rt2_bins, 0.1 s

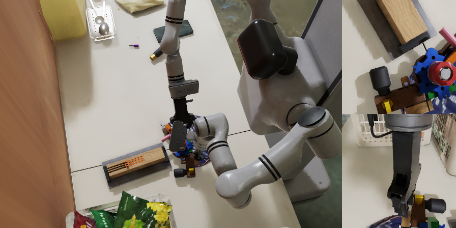R 269 -12 102, 0 71 -71, 100 0 0, 6. L 238 65 87, 0 -15 -99, -37 -92 14, 25. Camera 436 542 1385, -9 -44 -89, -98 21 0

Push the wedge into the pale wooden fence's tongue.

0 127 128 128 128 129 129 255 129 128 130 121 126 114 173
